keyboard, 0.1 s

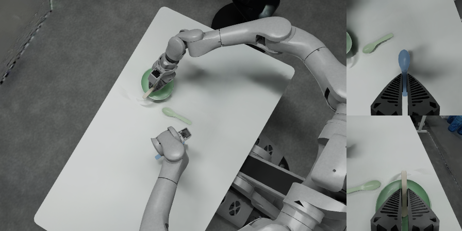R -97 1298 395, -36 90 -25, -74 -12 67, 16. L -23 1268 108, 0 100 0, 54 0 -84, 13. Camera 1366, 0 98 20, 100 0 0

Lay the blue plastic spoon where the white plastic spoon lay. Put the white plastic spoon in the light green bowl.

R> d2 r6 z12 L> a1 w1 x6
